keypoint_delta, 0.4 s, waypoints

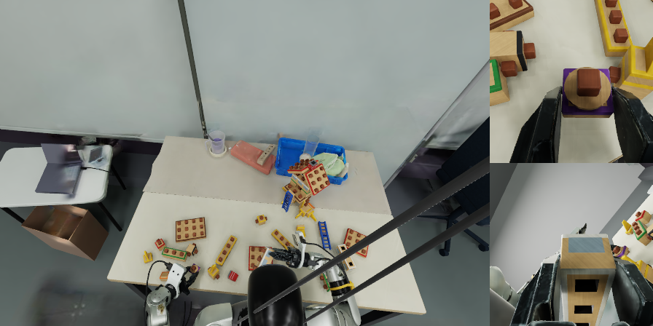R 114 834 319, -98 -18 11, -8 81 57, 31. L -164 951 293, 49 50 72, 85 -8 -52, 31. Camera 1016, 2 75 66, 100 -3 0

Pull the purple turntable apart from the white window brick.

R500500500497526518502475482 L496519496461512520512504487
